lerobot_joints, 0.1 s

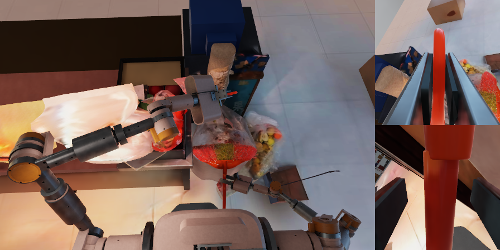R joints 109 -48 -147 -89 -44 -25 124, 328 -161 501, 36 88 -30, 55 -46 -70, 53. L joints -62 83 22 -90 -139 27 16, 472 -87 1205, 43 -75 -50, -88 -21 -44, 8. Camera 59 55 1853, 42 -1 -91, -3 -100 -1
{"right_j1.pos": 108.9, "right_j2.pos": -48.2, "right_j3.pos": -147.0, "right_j4.pos": -88.9, "right_j5.pos": -44.0, "right_j6.pos": -25.1, "right_j7.pos": 123.6, "right_grip.pos": 68, "left_j1.pos": -62.2, "left_j2.pos": 82.8, "left_j3.pos": 21.8, "left_j4.pos": -89.6, "left_j5.pos": -138.9, "left_j6.pos": 27.2, "left_j7.pos": 15.7, "left_grip.pos": 11}

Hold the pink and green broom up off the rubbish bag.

{"right_j1.pos": 107.1, "right_j2.pos": -45.3, "right_j3.pos": -145.0, "right_j4.pos": -90.5, "right_j5.pos": -42.3, "right_j6.pos": -26.8, "right_j7.pos": 122.9, "right_grip.pos": 67, "left_j1.pos": -61.5, "left_j2.pos": 83.3, "left_j3.pos": 20.3, "left_j4.pos": -86.5, "left_j5.pos": -139.7, "left_j6.pos": 30.6, "left_j7.pos": 16.9, "left_grip.pos": 0}
